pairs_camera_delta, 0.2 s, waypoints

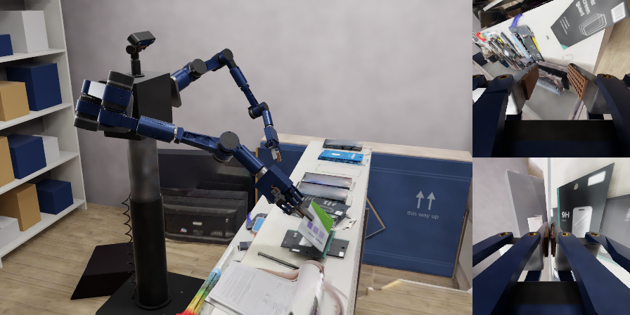R 212 176 1316, 72 69 -11, -55 66 52, 3. L 219 5 2379, 18 89 -43, 49 29 82, 44. Camera 1022, 0 -94 -34

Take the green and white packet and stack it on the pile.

R: position x=-5 y=+25 z=+12 rotation rx=+0.1 ry=-0.1 rz=+0.0 grip=-3 | L: position x=+0 y=+32 z=+55 rotation rx=-2.1 ry=-12.6 rz=+6.4 grip=+1
